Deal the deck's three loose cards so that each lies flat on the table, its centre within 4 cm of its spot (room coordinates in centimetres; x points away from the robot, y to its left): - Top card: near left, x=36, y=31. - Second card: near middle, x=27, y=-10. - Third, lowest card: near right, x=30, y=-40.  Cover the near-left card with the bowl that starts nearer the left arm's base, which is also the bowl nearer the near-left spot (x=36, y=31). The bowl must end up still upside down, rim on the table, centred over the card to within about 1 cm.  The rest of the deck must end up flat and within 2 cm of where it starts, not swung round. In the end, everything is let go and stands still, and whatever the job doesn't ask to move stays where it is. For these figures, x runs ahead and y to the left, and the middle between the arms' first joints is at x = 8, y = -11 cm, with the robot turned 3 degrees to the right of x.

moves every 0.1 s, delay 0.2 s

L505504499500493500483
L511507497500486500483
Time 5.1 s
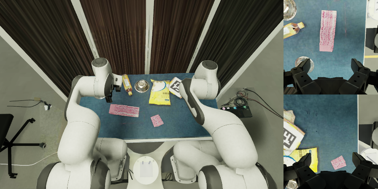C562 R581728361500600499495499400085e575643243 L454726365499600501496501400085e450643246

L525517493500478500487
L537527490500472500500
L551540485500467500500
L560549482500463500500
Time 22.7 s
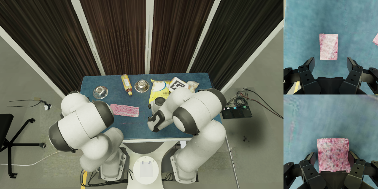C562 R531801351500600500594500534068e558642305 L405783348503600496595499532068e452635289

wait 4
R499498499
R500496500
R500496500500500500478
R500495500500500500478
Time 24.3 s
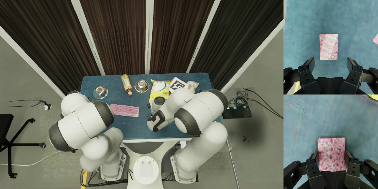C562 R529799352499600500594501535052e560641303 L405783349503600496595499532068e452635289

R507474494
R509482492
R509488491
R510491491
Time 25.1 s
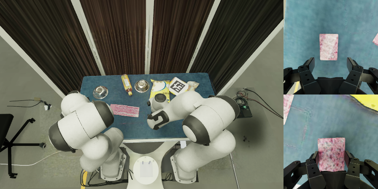C562 R529791353498600500593502536052e565638295 L405783349503600496595499532068e451635289

R508492493
R508492493
R508492493
R508492493
R508492493
R507492494
R504493496
R502495497
R500498499
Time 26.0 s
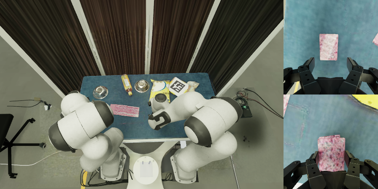C562 R530790352500600500594501535052e566637294 L405783349503600496595499532068e451635289

hold
R498502500
R498502500
R498502500
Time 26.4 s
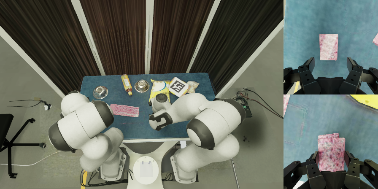C562 R531788351499600500594501534052e568637291 L405783349503600496595499532068e451635289

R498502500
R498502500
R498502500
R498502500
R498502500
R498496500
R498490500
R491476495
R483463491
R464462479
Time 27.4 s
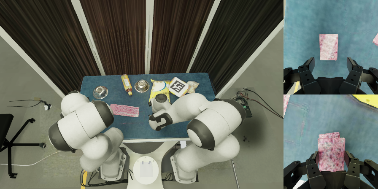C562 R531788350500600499594500535052e569636290 L405783349503600496595499532068e451635289

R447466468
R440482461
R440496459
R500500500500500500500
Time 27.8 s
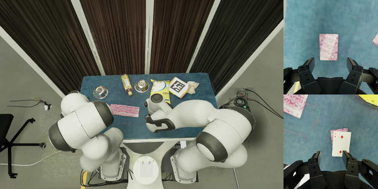C562 R522779344500600500594500535046e574635281 L405783349503600496595499532068e451635289

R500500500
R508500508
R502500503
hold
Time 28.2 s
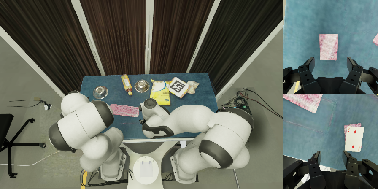C562 R515778338501600501594499534046e574635279 L405783349503600496595499532068e451635289

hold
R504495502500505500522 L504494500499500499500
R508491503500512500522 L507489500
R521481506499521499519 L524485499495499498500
